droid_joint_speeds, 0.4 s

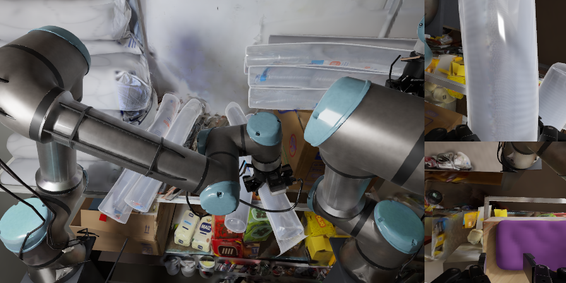R joints 47 -117 107 -81 -90 -41, 307 -567 348, 0 0 -100, 4 100 0, 51. L joints -2 -71 100 -129 -77 -102, 166 -176 144, 22 -18 -96, -16 96 -22, 69. Camera -344 -12 771, 76 1 -65, 1 -100 -1

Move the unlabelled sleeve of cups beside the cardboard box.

[0.00, 0.00, 0.00, 0.00, 0.00, 0.00, 0.42, 0.14, 0.28, -0.24, 0.02, -0.14, 0.46, 0.67]
